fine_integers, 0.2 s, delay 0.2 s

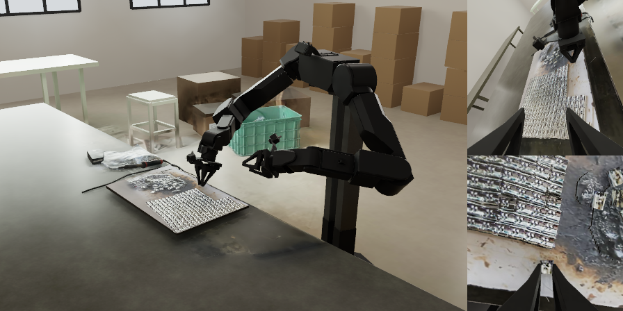R 497 -17 49, 32 16 -93, 48 -88 1, 12. L 393 198 181, 65 -70 -28, -67 -37 -64, 46. Camera 991 1683 803, -32 -88 -34, -94 34 0
49736,-1691,4865,-29201,-7487,-5427,1192,39304,19753,18074,17647,-17227,18523,4593

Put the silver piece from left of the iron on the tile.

48670,-1238,4035,-29114,-7592,-5312,894,39304,19752,18074,17641,-17221,18520,4576
